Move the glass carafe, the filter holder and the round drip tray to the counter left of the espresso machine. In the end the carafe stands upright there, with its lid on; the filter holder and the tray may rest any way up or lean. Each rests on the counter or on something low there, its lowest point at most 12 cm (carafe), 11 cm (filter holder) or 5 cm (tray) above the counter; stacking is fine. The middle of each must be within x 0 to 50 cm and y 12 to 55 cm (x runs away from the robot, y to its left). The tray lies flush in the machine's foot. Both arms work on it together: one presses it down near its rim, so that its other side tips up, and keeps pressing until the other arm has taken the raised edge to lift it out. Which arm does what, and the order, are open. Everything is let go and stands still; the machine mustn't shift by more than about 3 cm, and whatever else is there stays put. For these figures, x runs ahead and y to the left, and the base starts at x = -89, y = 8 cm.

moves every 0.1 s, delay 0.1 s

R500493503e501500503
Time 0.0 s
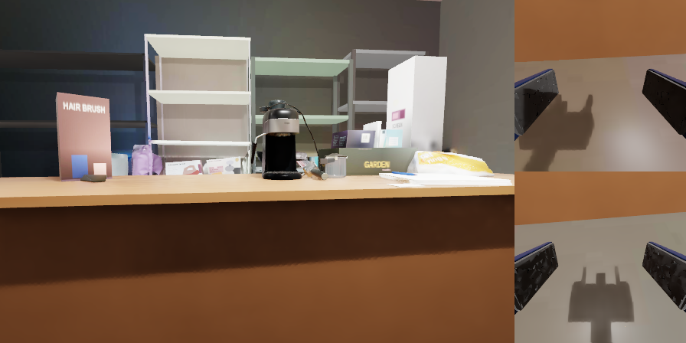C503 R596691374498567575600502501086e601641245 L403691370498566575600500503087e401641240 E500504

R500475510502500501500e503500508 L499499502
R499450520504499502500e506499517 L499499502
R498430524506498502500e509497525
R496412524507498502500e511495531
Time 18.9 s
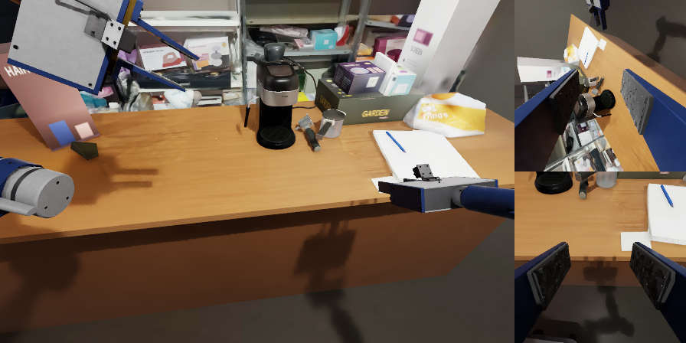C541 R585609362488561578599500515059e625622278 L474536345574559534455580459041e411559312 E498542

B518502500
B519502500
B519501500
B519501500
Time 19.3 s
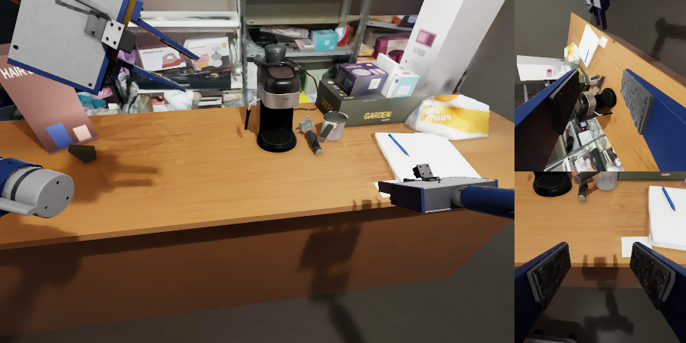C541 R584608362488561578599500515059e625621278 L473534345573559534455580459041e411558312 E498542

B519501500
B519502500
B519502500
B519502500
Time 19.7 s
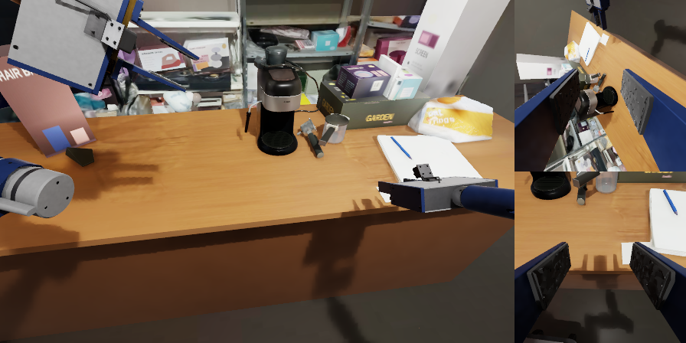C541 R585605362488561578599500515059e625618278 L473532345573559534455580459041e411556312 E498542

B519501500
B519501500
B519501500
B519502500
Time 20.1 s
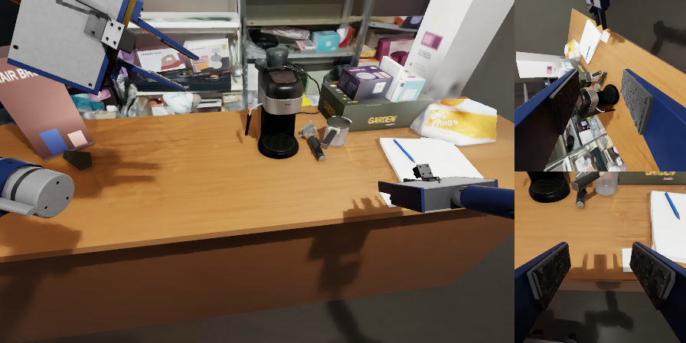C541 R585607361488561578599500515059e625620277 L474534344574559534455580459041e411558311 E498542

B519502500
B519502500
B519501500
B519501500
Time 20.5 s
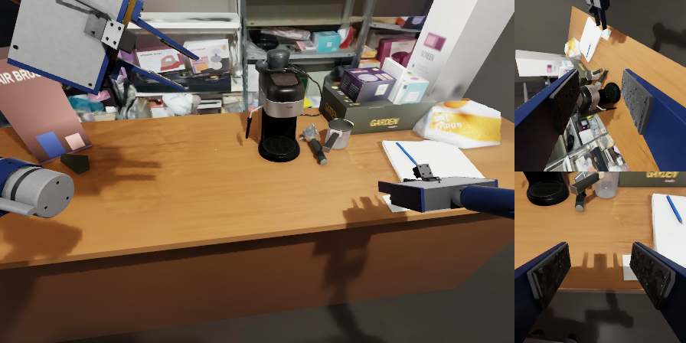C542 R587612363488561579599500514059e626625278 L475539347574559533455580460041e412562315 E498542

B519501500
B519502500
B519502500
B518502500
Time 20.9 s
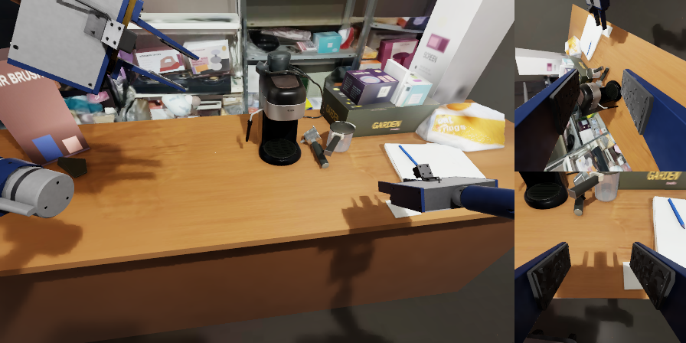C540 R582608362488561579599500514059e622620278 L471534346574559533455580460041e408558314 E498542

B518502500
B518501500
B519501500
B519501500
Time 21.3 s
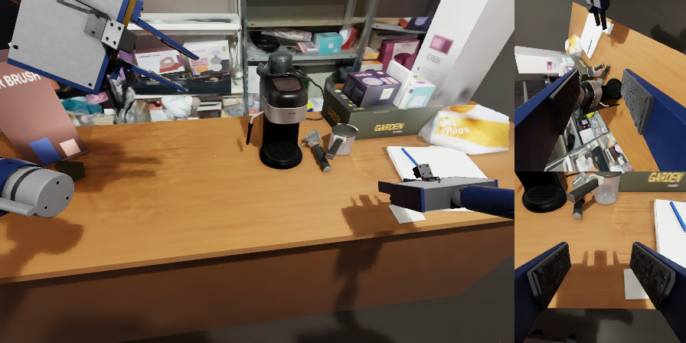C542 R584612364488561578599500515059e624625280 L473539347573559534455580459041e410562314 E498542

B519501500
B519502500
B519502500
B519502500
